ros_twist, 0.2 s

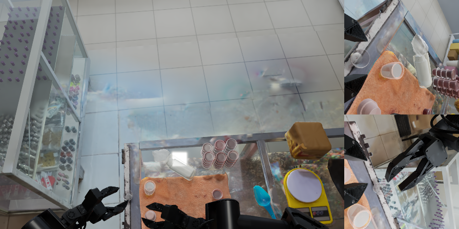R 269 123 106, 27 76 -59, 94 -33 0, 39. L 342 234 71, 50 -59 -64, -76 -65 0, 59. Camera 75 42 1258, 48 0 -88, 1 -100 1

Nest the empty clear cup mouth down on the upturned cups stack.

right_twist: {linear: {x: 0.000, y: 0.000, z: 0.000}, angular: {x: 0.00, y: 0.00, z: 0.00}}
right_gripper: {position: 0.038}
left_twist: {linear: {x: 0.017, y: -0.023, z: -0.044}, angular: {x: 0.04, y: -0.02, z: -0.03}}
left_gripper: {position: 0.054}
